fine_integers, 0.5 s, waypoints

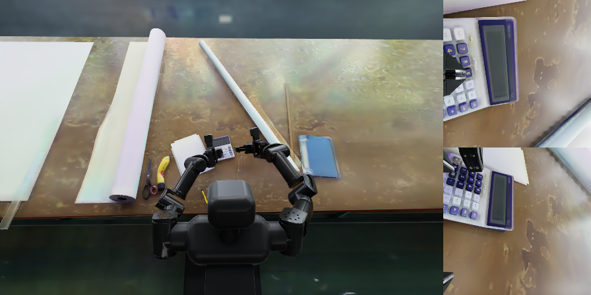R 616 -112 92, 51 57 -65, 47 -81 -34, 107. L 600 25 66, 66 -26 -70, -2 -95 33, 0. Camera -141 40 1358, 51 -2 -86, -1 -100 2
61594,-11243,9179,-24202,-4571,-9108,10740,60011,2544,6604,26353,1402,10059,0

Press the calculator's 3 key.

60580,-12769,9465,-24356,-4251,-8992,10740,59702,698,6582,26687,1589,10274,0
